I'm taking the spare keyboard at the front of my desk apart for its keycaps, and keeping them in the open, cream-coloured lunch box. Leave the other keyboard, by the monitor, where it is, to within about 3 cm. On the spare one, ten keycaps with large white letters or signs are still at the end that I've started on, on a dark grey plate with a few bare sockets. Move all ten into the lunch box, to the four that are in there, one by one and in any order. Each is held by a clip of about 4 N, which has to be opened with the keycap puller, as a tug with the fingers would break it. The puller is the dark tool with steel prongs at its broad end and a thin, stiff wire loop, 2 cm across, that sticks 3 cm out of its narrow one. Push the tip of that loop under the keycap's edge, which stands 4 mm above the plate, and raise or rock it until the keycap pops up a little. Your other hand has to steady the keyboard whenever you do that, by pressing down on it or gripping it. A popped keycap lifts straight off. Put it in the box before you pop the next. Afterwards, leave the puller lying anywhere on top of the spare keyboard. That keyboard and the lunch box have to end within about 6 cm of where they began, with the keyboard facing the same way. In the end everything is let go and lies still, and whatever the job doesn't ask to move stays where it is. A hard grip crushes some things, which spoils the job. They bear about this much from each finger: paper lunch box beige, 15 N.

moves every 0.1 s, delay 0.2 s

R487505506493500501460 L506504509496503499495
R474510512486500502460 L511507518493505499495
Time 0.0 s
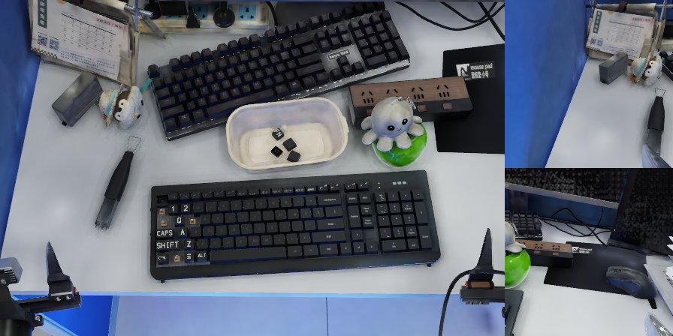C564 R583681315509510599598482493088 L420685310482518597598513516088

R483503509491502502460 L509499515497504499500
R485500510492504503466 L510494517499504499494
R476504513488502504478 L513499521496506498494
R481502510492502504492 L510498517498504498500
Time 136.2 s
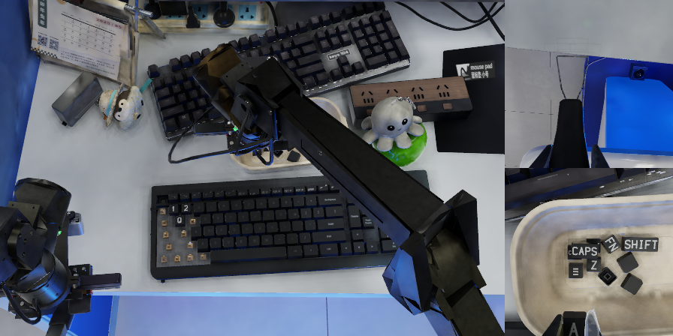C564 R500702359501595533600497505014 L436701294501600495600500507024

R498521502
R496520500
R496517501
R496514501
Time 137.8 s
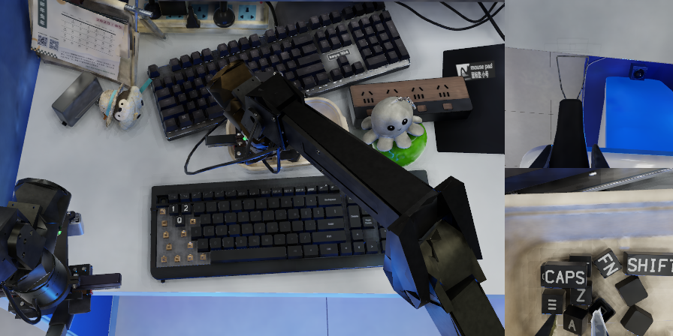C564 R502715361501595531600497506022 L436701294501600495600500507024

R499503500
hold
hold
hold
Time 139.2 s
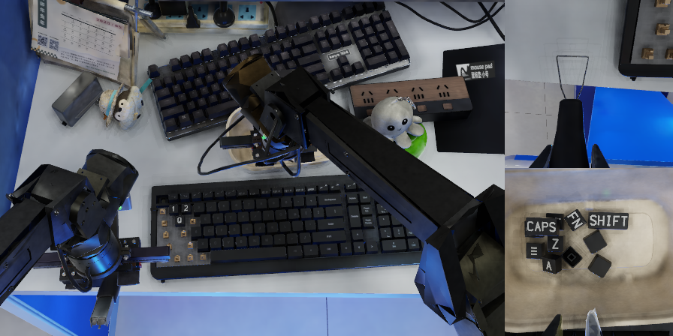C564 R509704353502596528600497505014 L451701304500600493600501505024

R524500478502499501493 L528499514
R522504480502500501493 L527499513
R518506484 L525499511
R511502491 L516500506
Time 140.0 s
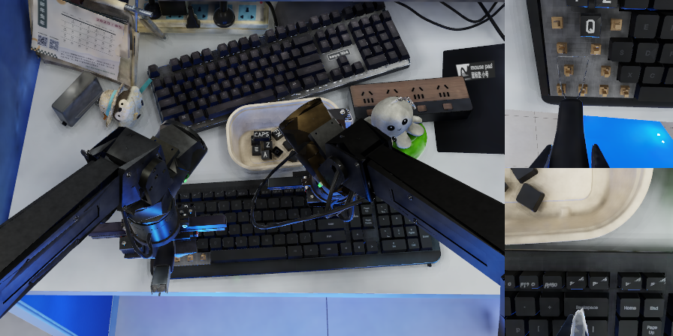C564 R524708340500596530600498505000 L468701313500600492600500507024

R500509501 L506501502
R500507500 L505501501
R500507500 L504503501
R499508500 L503504501
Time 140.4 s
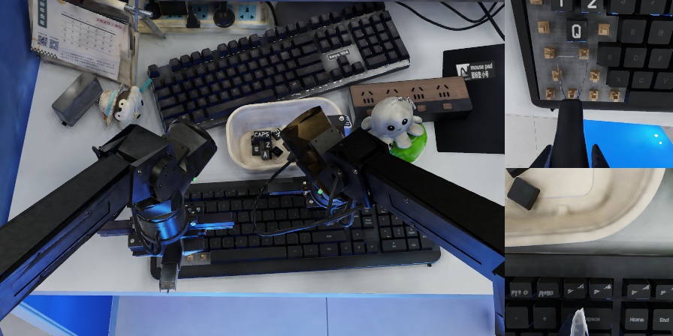C564 R524712340500595530600498505000 L470701314500600492600501507024

R499508500 L503505501
R500506500 L502504500
R500506499 L501503499
R500506499 L501502499
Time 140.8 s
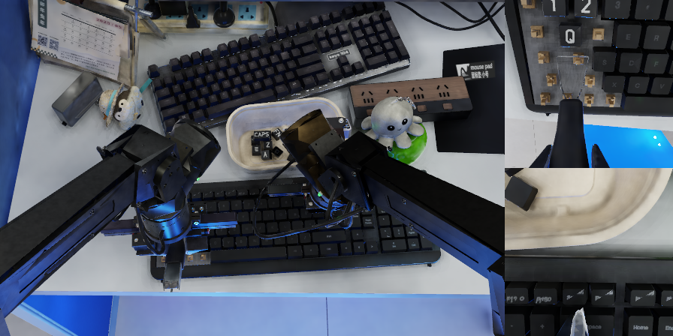C564 R524713340500595531600499505000 L471703314500600492600500507024

R501506499
R501506498
R501506498
R501506498
R501506498
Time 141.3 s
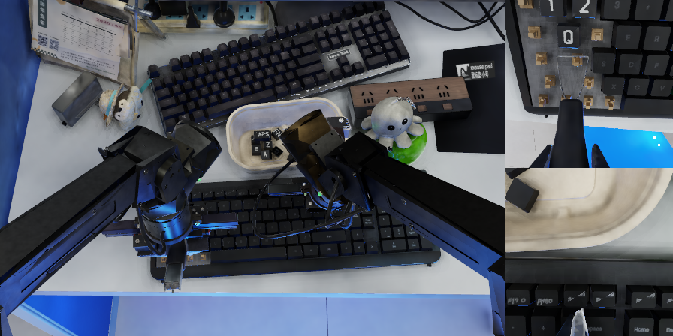C564 R524713340499595531600499505000 L471703314500600492600500507024

R501506498
R501506498 L500503500
R501506498 L499505500499500500490
R501506498 L500507500
R501506498 L500508501
R501506498 L500506501
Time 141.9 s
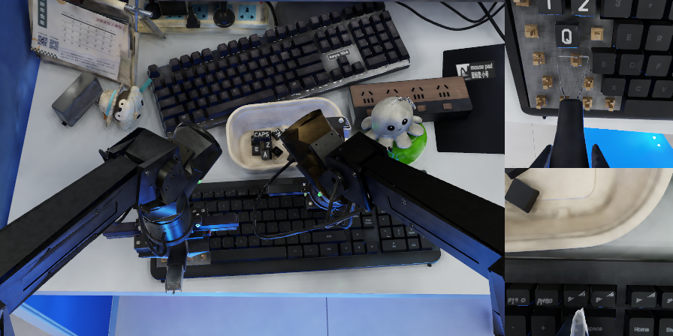C564 R524713340499595531600499505000 L471705314500600491600500507024

R501506498 L500505501
R501506498 L500503501
R501506498
R501506498
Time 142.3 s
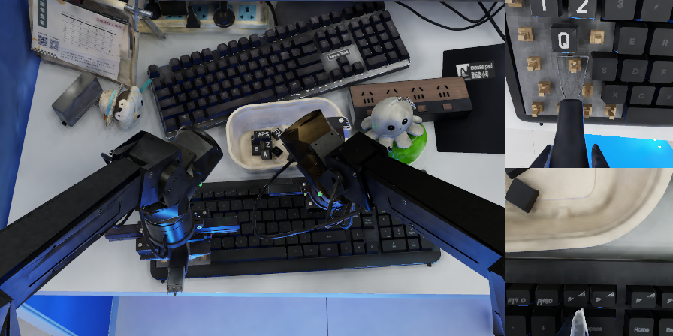C564 R524713340499595531600499505000 L471707314500600491600500507024

R501506498
R501506498
R501506498
R501506498
R501506498
R501506498 L500500501
R501506498 L500500503
R501506498 L500500504
R501506498 L500500505
R501506498 L500500504
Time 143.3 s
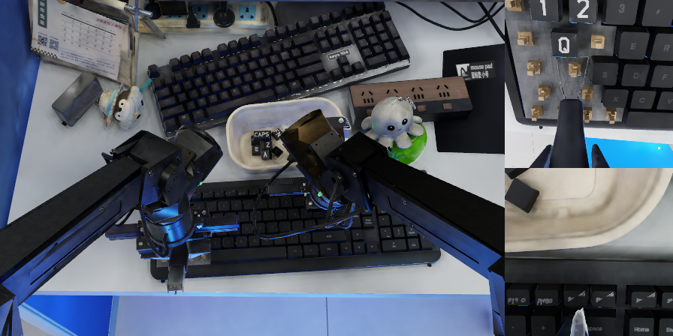C564 R524713340499595531600499505000 L471707315501600491600500508024

R501506498 L500501504
R501506498 L500501502
R501506498 L500501502500501502490
R501506498 L501501502500501506490
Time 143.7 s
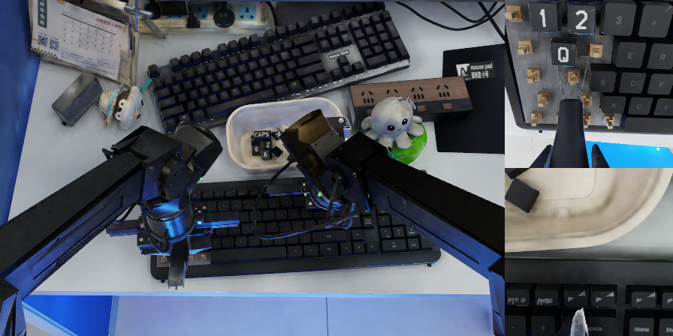C564 R524713340499595531600499505000 L471707316501600491600500508024

R501506498 L502500501500501508490
R501506498 L503501501501501509490
R501506498 L503501502501500509490
R501506498 L503501502500500509490
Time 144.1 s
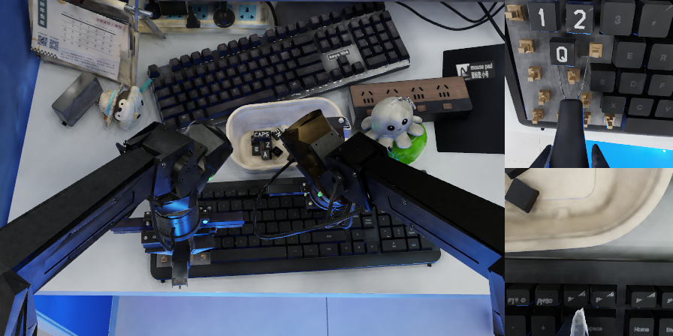C564 R524713340499595531600499505000 L472707316494599490600507507024

R501506498 L503501502500500509490
R501506498 L502501502501500506490
R501506498 L501501501
R501506498 L500501499501499497490
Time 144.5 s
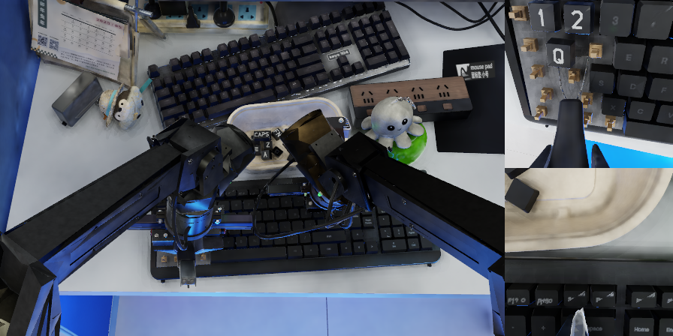C564 R524713340499595531600499505000 L473707316482598489598518506024

R501506498 L499501497501499493490
R501506498 L498501495501500491490
R501506498 L498501493500501490490
R501506498 L498499492499501491490
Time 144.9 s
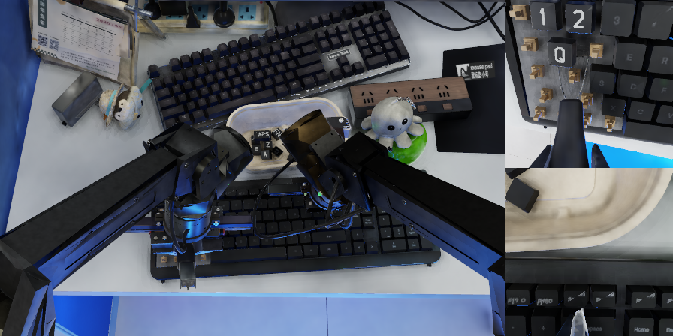C564 R524713340499595531600499505000 L472707316486599491599514508024

R501506498 L499497493499501491490
R501500498 L500494496500501493490
R501494498 L500490498500501495490
R489487495499499499522 L501487498500501497490
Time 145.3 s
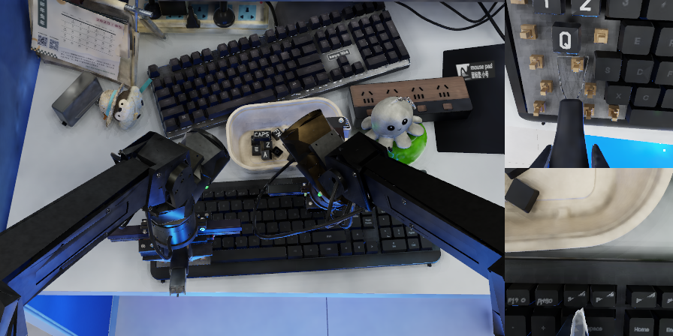C564 R524713340499595531600499505000 L471707314497600491600503508024

R476480494501499499522 L500485497
R473480492501500499515 L500486497
R473491492501501499500 L488491494
R471498494502502499500 L476496490
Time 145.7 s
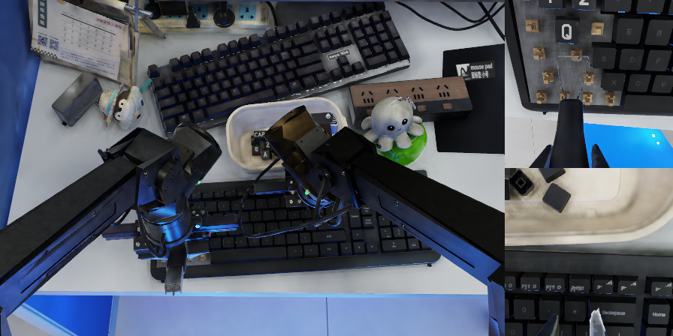C564 R519709340498595532600499507020 L471704313501600491600500508024

R465501494503502499500 L469498489
R477500497503502499500 L480498494
R478500497503502499500 L480498494
R472499498504502499500 L474499492
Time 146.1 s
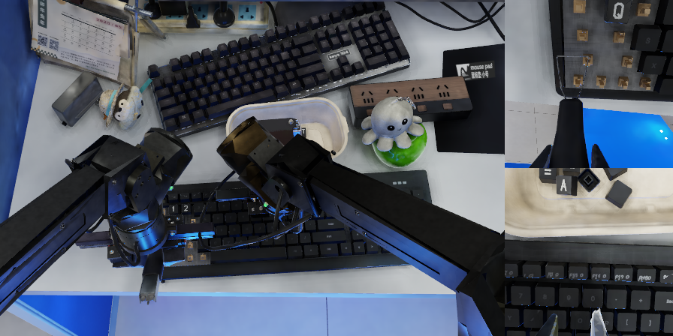C564 R505707337498594534600499508021 L463701310501600490600500508024

R464499495504501499500 L469499490
R476499495 L479499494
R479499497503501498500 L479499493
R473499498504502498500 L474499491
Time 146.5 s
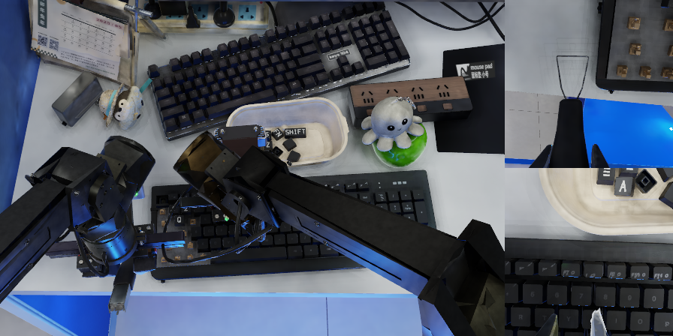C564 R493707335498593537600499508021 L454701306502600491600499509024

R465500495504501499500 L469499490
R477500495 L479499493
R482499497503501499500 L482499493
R482498499503502499500 L481500493
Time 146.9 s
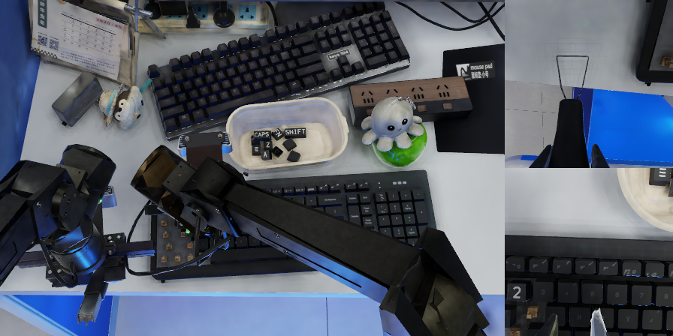C564 R482708334498591540600499508021 L445701303502600491600499509024

R480499498503501499500 L481500494
R484500496 L484499495
R489499498502501498500 L487499495
R492498499502502498500 L489499495
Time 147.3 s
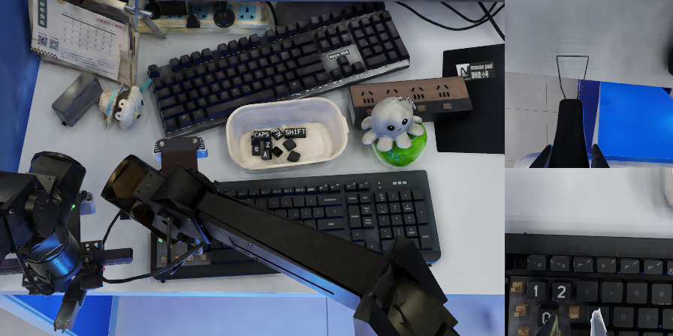C564 R474708333498590543600499507021 L438701301502600491600498508024

R494498499502501498500 L491500496
R496499499 L493500497
R499502499 L496500498
R500504499 L498499499
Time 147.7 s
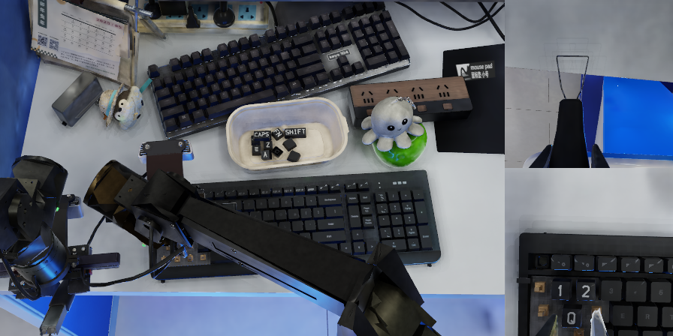C564 R470708332499590544600498507021 L435701300503600491600498508024

R500506500
R500505500
R500502500
hold
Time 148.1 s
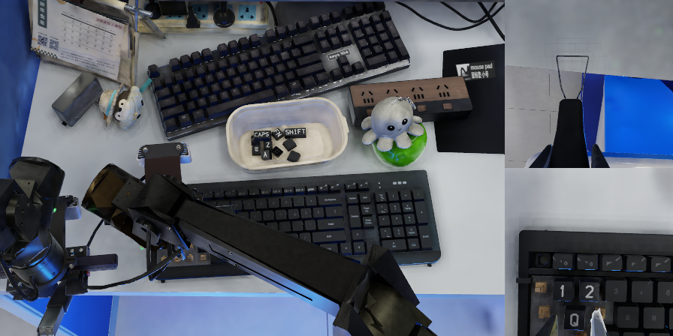C564 R469710332499590543600497507021 L434701300502600491600498507024

R500498501
hold
hold
hold
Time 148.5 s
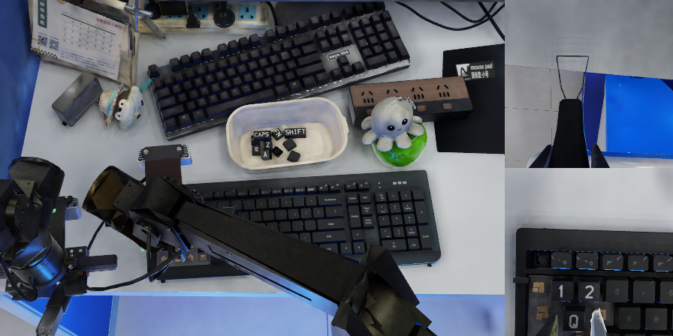C564 R469711332500590543600497507021 L434701299502600491600499507024

hold
hold
hold
R499504501
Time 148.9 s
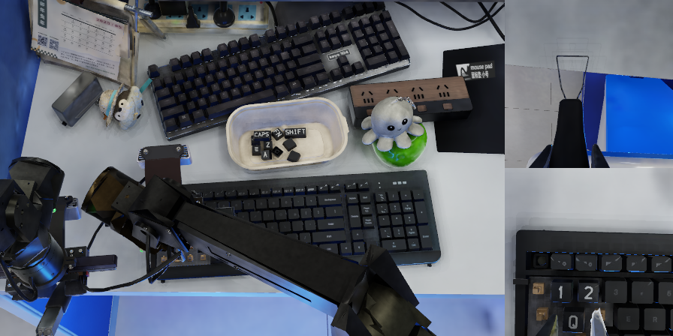C564 R469711332500590545600497506021 L434701299502600491600499507024

R499508501
R500509501
R500508500
R501505500
R501502500
hold
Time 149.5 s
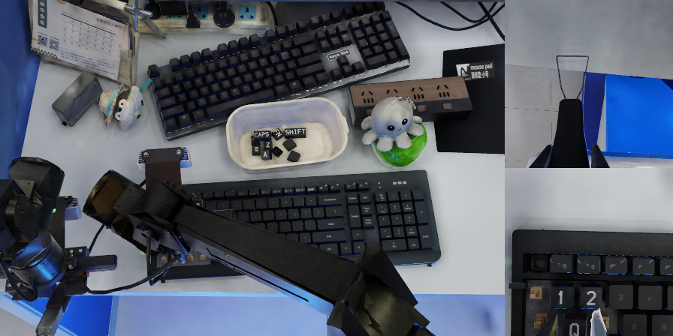C564 R469713332500589545600497506021 L434701299502600491600499507024

hold
R500499500501501500489
R500499500501501500489
R500499500500500500493
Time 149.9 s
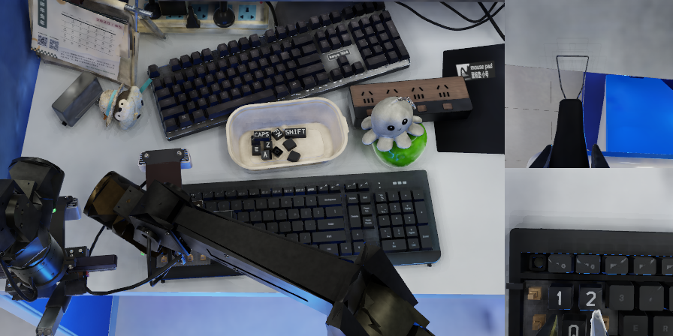C564 R469714332500589545600497506021 L434701299502600491600499507024

hold
R500498500
R500497499
R500495499500500501506
R500494499
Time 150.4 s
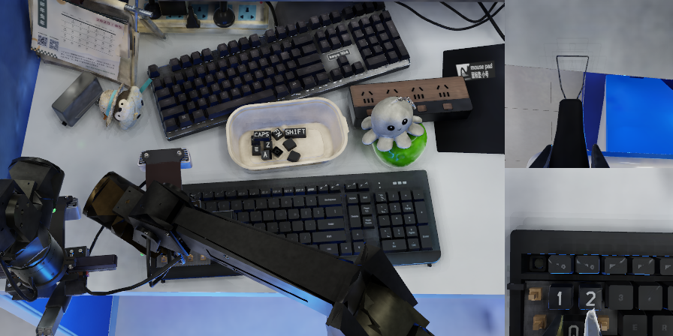C564 R469713332500589545600497506014 L434701299502600491600499507024

R500490500
R500488499
R501490499
R500493500
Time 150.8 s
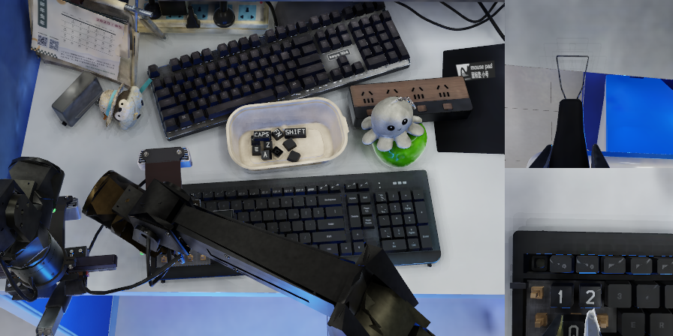C564 R469712332500589545600497506014 L434701299502600491600499507024

R500495500
R500496499
R500498499
R500498499
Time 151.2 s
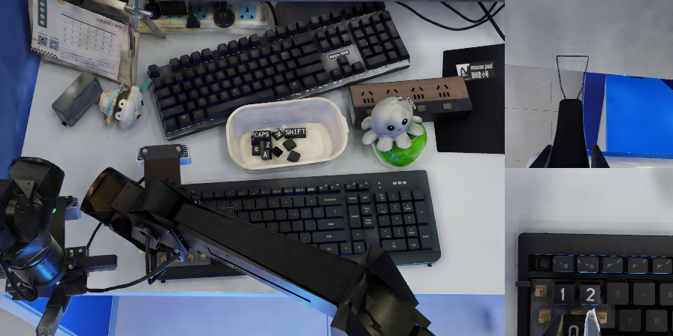C564 R469710332500589545600497506014 L434701299502600491600499507024

R500497499
R500498500
hold
hold
hold
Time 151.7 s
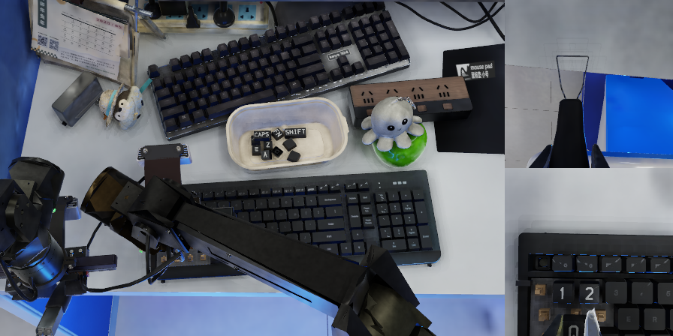C564 R469710332500589545600497506014 L434701299502600491600499507024

R510489510499500500500
R521478521498500499500
R528480530498500499500
R530490531497499499500
R526499525496498499500
R524500523496498499500
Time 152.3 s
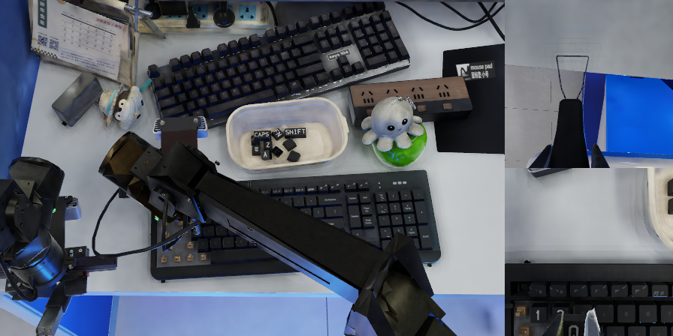C564 R476703341500590544600498504014 L434701299502600491600499507024

R524498525497499500500
R524498525497499500500
R524498526497499500500
R525498526497498500500
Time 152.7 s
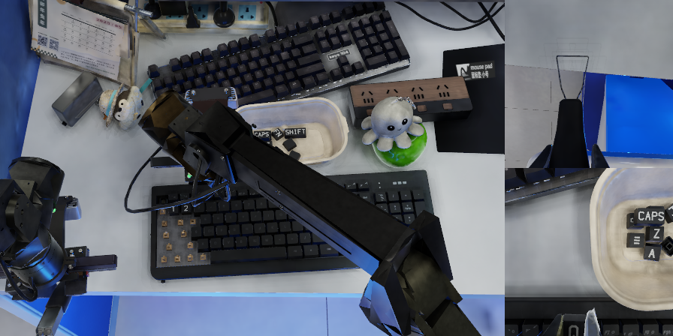C564 R486703350501592539600498504014 L434701299502600491600499507024

R524502524496498499500
R522513521496498498500
R518519517496498498500
R513519514497498499500
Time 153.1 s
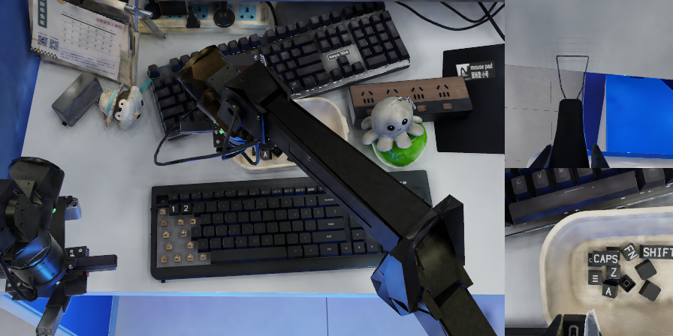C564 R495701361499593537600499504014 L434701299502600491600499507024

R507519508
R501518504
R497516501
R497510503
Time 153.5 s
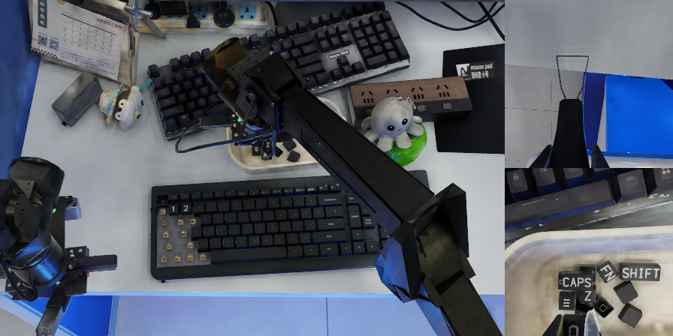C564 R500708364501594533600497505014 L434701299502600491600499507024

R498507502
R498506502
R498507502
R498507502
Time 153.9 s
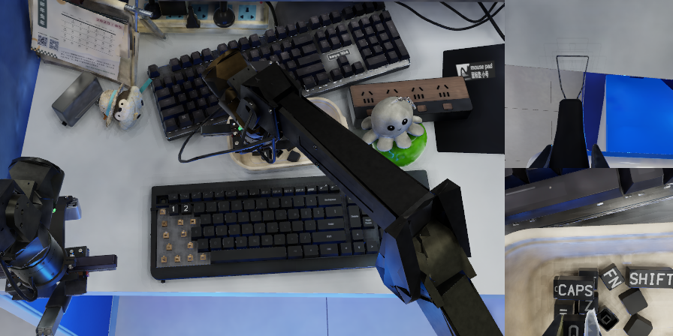C564 R500712364501594533600497506014 L434701299502600491600499507024

R498506501
R499504501500500501514
R499502501500500501507
R499500502
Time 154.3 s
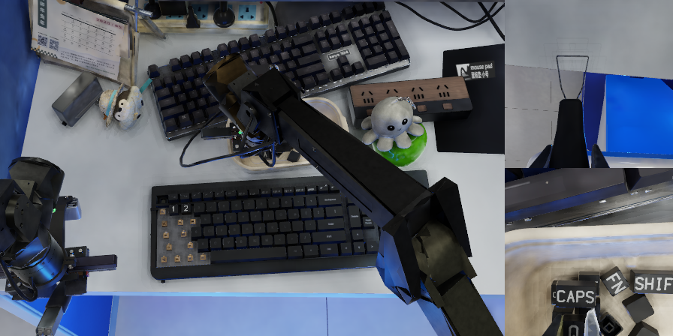C564 R500715364501594533600497506017 L434701299502600491600499507024

R499500502
hold
hold
hold
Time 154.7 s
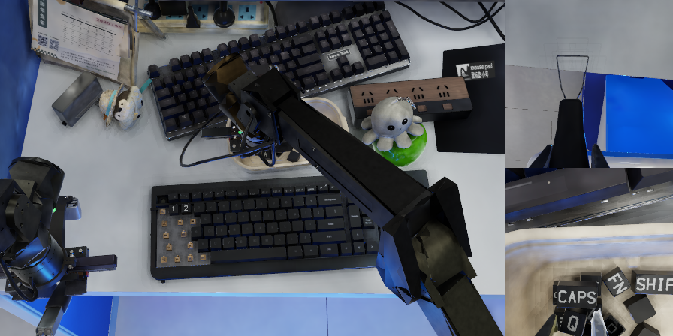C564 R500715364500594533600498506022 L434701299502600491600499507024

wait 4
R501487499
R501472498
R503470497
R514481485498500498494
R523491474497500498494
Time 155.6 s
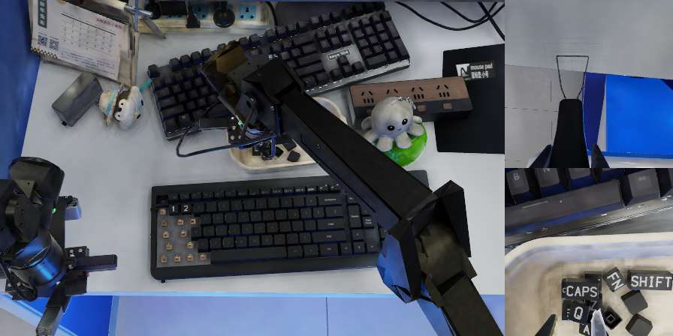C564 R499709365499594534600499506022 L434701299502600491600499507024

R520491479
R517491483501500501493 L513500508
R520497480500499501494 L525500516
R522499478 L530501519
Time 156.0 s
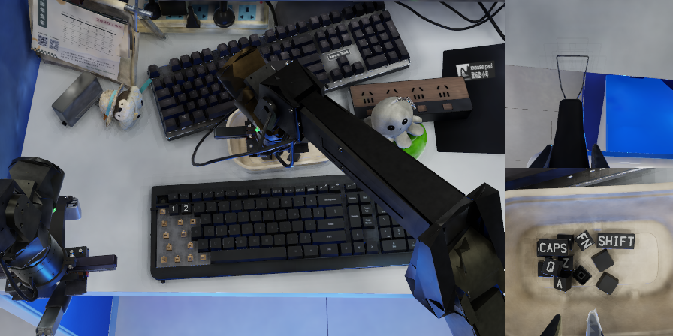C564 R507704357501595532600497505015 L435701300501600491600499506024

R521497479 L531500519
R522498478 L533500519
R520499478500500500500 L532500518
R517505482500500500490 L531501518
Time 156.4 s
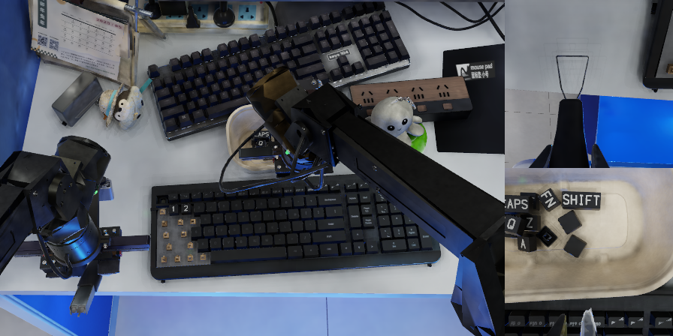C564 R515704350501595531600498506010 L444700306500600491600500505024

R514511486500500500490 L528501516
R511513489 L525501513
R508510492 L520500510
R504505496 L512500505
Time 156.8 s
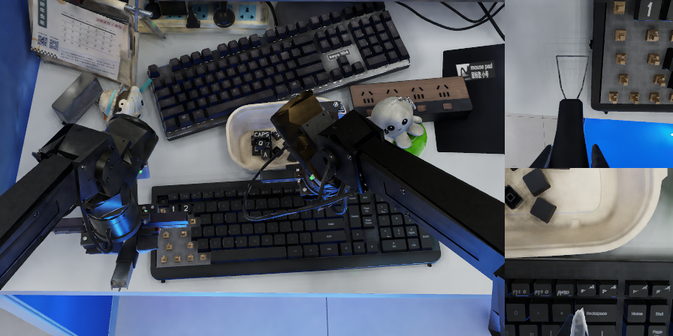C564 R523706342501595530600497505000 L456701315501600492600500505024

R501506499 L509502502
R500509499 L510503501
R501511499 L510503502
R501510499 L509503502
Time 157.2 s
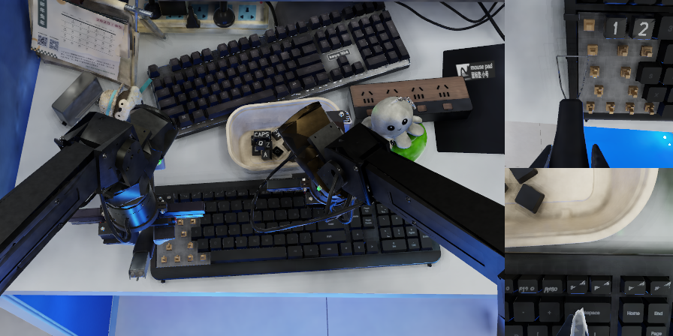C564 R524709340500595531600498505000 L461701317500600492600500506024

R501510499 L507502501
R500510499 L506504500
R500510499 L505506501
R501510499 L504508501
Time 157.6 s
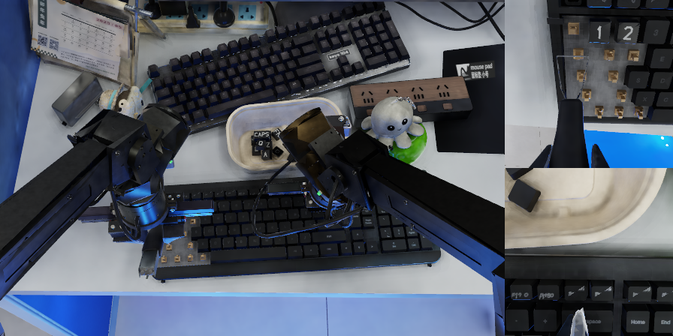C564 R524712340500595531600498505000 L463701318500600491600500506024

R501507499 L503506500
R501506498 L502503499
R502506497 L502502498
R502506497 L502502498
